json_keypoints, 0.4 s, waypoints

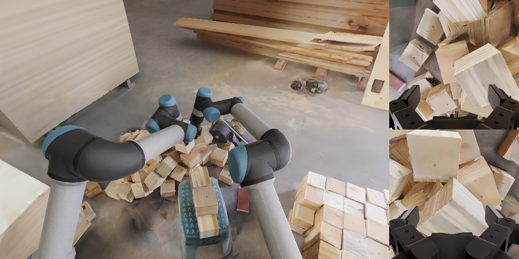R 782 31 342, -6 23 -97, -97 -25 0, 85. L 700 91 380, 3 -20 -98, 88 47 -7, 84. Camera -71 42 1226, 71 -2 -71, -5 -100 -2
{"right": {"points": [788.8, 2.5, 458.1, 832.4, 43.7, 341.7, 730.9, 17.5, 341.6]}, "left": {"points": [695.6, 115.6, 497.3, 745.6, 115.9, 376.4, 653.7, 66.8, 383.4]}}

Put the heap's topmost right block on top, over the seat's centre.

{"right": {"points": [788.8, 2.6, 458.3, 832.5, 43.8, 341.9, 730.9, 17.3, 341.7]}, "left": {"points": [747.2, 166.7, 457.4, 805.2, 151.9, 340.9, 703.5, 125.7, 340.9]}}
